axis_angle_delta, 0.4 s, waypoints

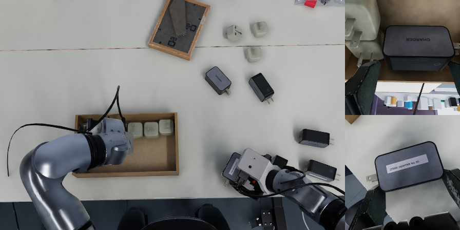R 201 -155 31, 34 53 -78, 85 -53 1, 66. L 261 214 47, 1 48 -87, -100 0 -1, 73. Camera 54 11 917, 31 -1 -95, -2 -100 0

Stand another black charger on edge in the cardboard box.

right position: 2.9 9.1 4.7; rotation: 0.84 -0.22 0.49 27.2; gripper: 5.5
left position: 0.1 -4.5 7.4; rotation: -1.00 0.02 -0.02 22.1; gripper: 7.2
